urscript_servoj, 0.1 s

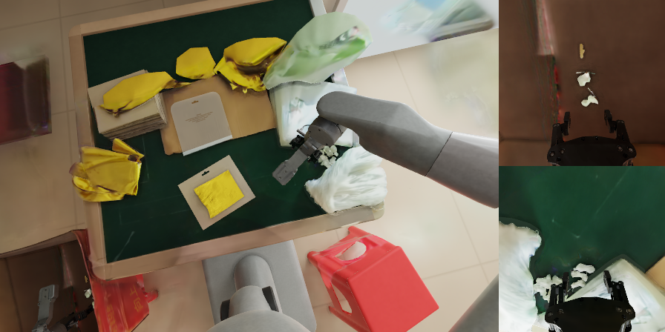R joints 100 53 -126 -95 7 3 61, 410 -269 48, 1 -1 -100, 81 59 0, 57. L joints -19 78 101 -62 -94 4 -4, 69 642 -195, 7 19 -98, 11 -98 -19, 57. Camera 284 -70 703, 19 -4 -98, -24 -97 -1
servoj([1.7465, 0.9310, -2.1991, -1.6515, 0.1223, 0.0514, 1.0725]) # right
rq_move(49) # right
servoj([-0.3230, 1.3527, 1.7550, -1.0885, -1.6443, 0.0772, -0.0711]) # left
rq_move(48) # left

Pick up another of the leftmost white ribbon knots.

servoj([1.7491, 0.9235, -2.2074, -1.6862, 0.0980, 0.1350, 1.0653]) # right
rq_move(27) # right
servoj([-0.3255, 1.3549, 1.7547, -1.0910, -1.6407, 0.0793, -0.0704]) # left
rq_move(46) # left
